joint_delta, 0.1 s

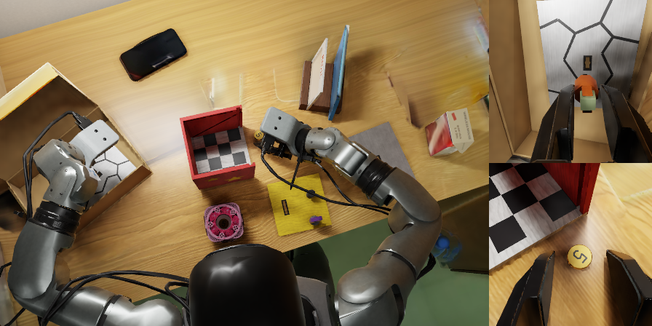R joints -49 -48 52 7 47 23 24, 326 -62 15, 39 66 -64, 86 -51 0, 37. L joints -74 75 -62 1 -9 62 -71, 293 276 78, 10 4 -99, -79 -60 -10, 17. Camera 97 10 942, 19 -3 -98, -15 -99 0

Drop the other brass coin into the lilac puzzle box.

R499510505519492488508501 L500500500500500500500483
